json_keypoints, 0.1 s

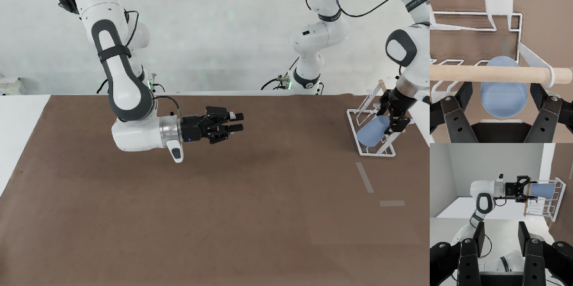R 537 36 295, -11 99 6, -1 6 -100, 44. L 422 566 146, -1 1 -100, 100 -4 -1, 81. Camera 1051 -49 891, -59 2 -80, 2 100 1
{"right": {"points": [550.7, -83.3, 287.3, 537.2, 33.7, 326.6, 536.8, 37.7, 263.2]}, "left": {"points": [423.3, 564.7, 265.9, 472.7, 563.6, 145.3, 371.3, 567.6, 146.5]}}

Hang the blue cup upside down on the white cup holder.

{"right": {"points": [550.5, -83.4, 287.5, 537.3, 33.7, 326.6, 536.7, 37.5, 263.0]}, "left": {"points": [422.6, 561.6, 267.7, 472.6, 559.7, 147.4, 371.3, 563.6, 147.9]}}
